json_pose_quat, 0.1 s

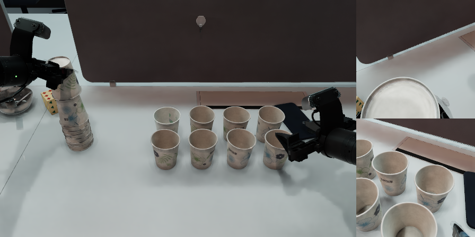R 444 -247 138, 81 42 -42, 46 -89 0, 86. L 548 281 233, 80 -44 -42, -49 -87 -1, 56. Camera -34 11 583, 76 0 -65, 0 -100 0
{"right": {"position": [0.444, -0.247, 0.138], "rotation": [0.127, -0.818, -0.199, -0.525], "gripper": 0.086}, "left": {"position": [0.548, 0.281, 0.233], "rotation": [0.132, 0.815, -0.213, 0.523], "gripper": 0.056}}

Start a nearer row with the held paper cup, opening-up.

{"right": {"position": [0.434, -0.228, 0.187], "rotation": [0.147, -0.826, -0.171, -0.516], "gripper": 0.087}, "left": {"position": [0.544, 0.278, 0.262], "rotation": [0.139, 0.820, -0.199, 0.518], "gripper": 0.049}}
